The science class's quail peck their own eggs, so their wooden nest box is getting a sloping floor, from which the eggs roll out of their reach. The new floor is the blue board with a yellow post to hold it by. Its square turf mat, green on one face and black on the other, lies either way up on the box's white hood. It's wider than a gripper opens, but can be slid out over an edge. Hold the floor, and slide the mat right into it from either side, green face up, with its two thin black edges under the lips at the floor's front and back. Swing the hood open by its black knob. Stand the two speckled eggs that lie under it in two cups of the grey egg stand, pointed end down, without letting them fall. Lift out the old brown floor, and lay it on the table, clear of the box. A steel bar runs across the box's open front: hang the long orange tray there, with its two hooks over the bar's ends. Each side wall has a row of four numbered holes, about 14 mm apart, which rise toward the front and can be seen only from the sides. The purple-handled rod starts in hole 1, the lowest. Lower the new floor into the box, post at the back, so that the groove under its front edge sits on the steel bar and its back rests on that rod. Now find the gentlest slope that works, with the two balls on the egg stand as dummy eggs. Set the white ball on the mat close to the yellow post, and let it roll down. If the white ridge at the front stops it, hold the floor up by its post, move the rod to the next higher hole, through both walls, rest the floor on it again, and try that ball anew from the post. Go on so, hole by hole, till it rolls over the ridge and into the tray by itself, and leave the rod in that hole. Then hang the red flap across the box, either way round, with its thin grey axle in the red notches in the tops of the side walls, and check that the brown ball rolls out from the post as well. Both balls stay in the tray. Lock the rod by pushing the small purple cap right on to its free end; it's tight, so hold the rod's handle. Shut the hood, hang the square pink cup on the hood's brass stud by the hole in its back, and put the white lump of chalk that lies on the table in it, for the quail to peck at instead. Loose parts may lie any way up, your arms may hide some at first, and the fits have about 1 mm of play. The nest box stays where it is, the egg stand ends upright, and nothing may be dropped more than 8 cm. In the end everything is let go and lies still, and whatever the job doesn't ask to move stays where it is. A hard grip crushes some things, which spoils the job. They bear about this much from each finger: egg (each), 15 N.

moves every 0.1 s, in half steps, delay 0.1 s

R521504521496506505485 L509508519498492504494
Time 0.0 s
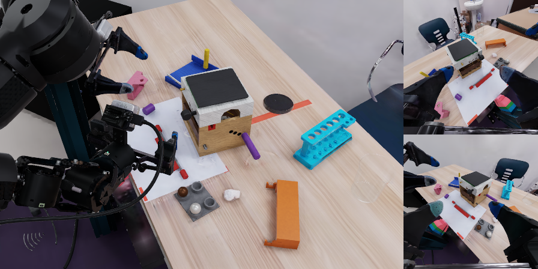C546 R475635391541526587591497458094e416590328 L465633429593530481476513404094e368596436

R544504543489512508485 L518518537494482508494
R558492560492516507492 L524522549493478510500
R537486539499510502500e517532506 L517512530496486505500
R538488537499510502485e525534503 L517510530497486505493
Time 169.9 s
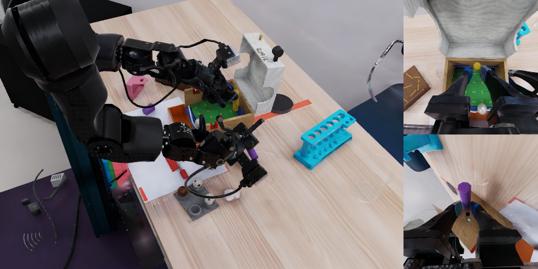C546 R525677417539563567431568476016e456622375 L519660442572565523530500405014e429623440

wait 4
L494488499503500488490
L487478500508500477490
R505500489 L483474499510500474490
R509500476 L479478497508500477490
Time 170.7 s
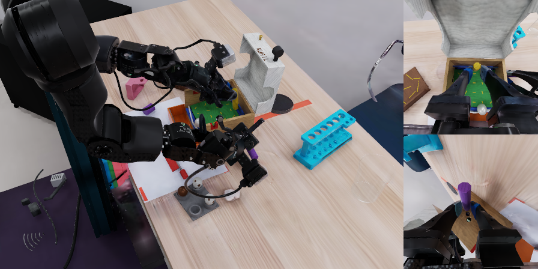C546 R525677417539563567431568476016e456622375 L518658441577559524530499405014e426623440

R512502464 L481480498507500479490
R513502458 L481480498507500479490
R517500449 L487486499506500487490
R520500439 L493494501
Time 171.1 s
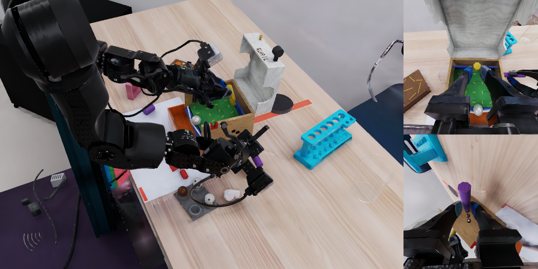C546 R528677410539564566431568475016e458623371 L515655441585547526530499405014e420624439

R522502435 L497496501
R522502435 L499494502
R522500435 L499494502
R522500433 L499494502
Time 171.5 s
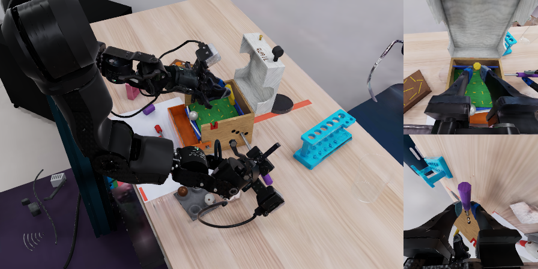C546 R532677398539564566431568475016e462622365 L514655441585546526530500405014e419624439

R523500436e530492483 L499494502
R523500436e533490487 L499496502e496500489
R522500439 Le496500489
R521500441
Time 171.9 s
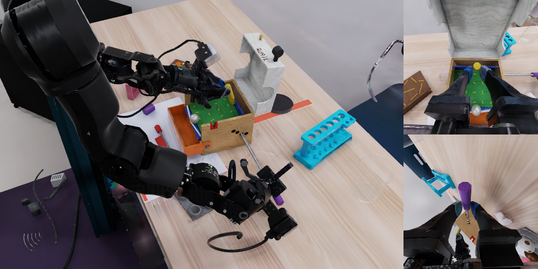C546 R536678385539564566431568475016e467620360 L514654441585545526529500404014e419624439

R512498464
R510496474
R511496476
R514496475
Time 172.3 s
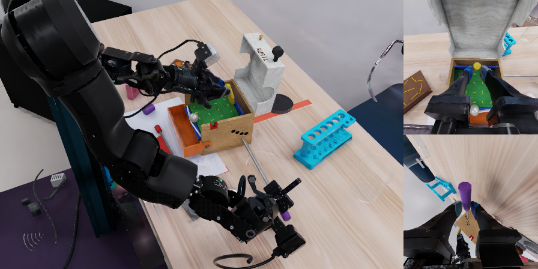C546 R538678376539565566430567475016e472618356 L514654441585545526529500404014e418624438

R509494491
R504494502
R496488500
R492482498
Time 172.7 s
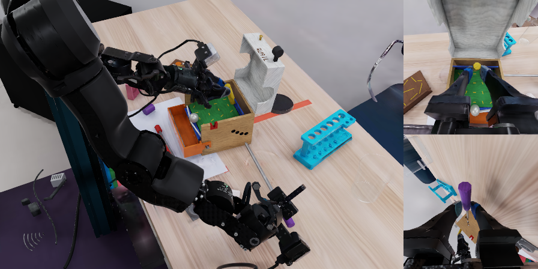C546 R540678373539565565430567475016e474617354 L514654441585545526529500404014e418624438

R488484497
R487488500
R490490502e488508512
R496492509e492506516
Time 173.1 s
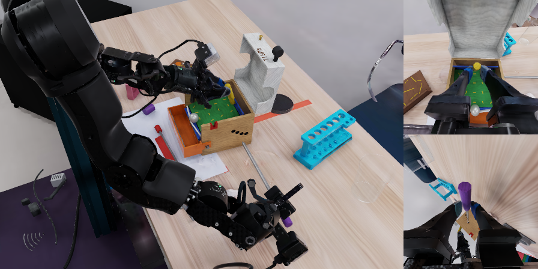C546 R538676372539565565430567474016e470618354 L514654441585545526530500404014e418624438

R496494518
R498494519
R498498510
R496500505
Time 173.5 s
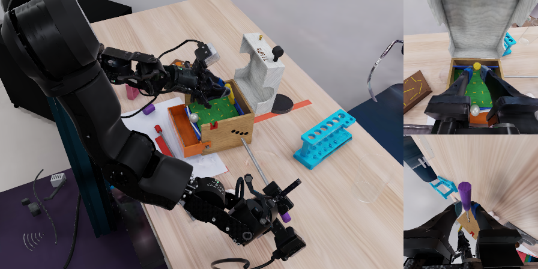C546 R537675374539564566431568475016e469619356 L514654441585545526530500404014e418624438

R496500503
hold
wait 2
L503500495
R496500503 L504500491
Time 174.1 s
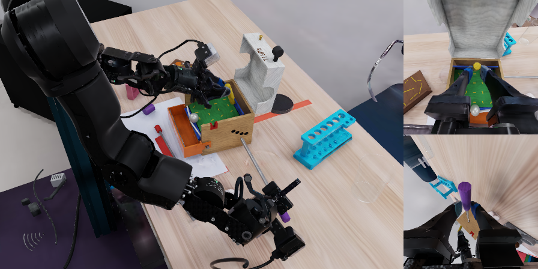C546 R537675375539564566431568475016e469620357 L514654441585545527530500405014e418624438

R494500513 L502500490
R493500521 L502500490
R493500523 L502500492
R494500517 L502500492
